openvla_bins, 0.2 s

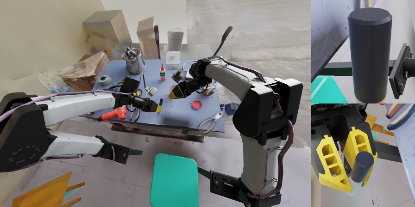R 85 -35 472, -86 45 25, 28 0 96, 76. L 16 33 480, 92 35 16, 21 -12 -97, 15. Camera 568, -12 -48 -87

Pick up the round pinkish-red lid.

146 129 135 140 146 110 210 123 126 141 127 100 135 0
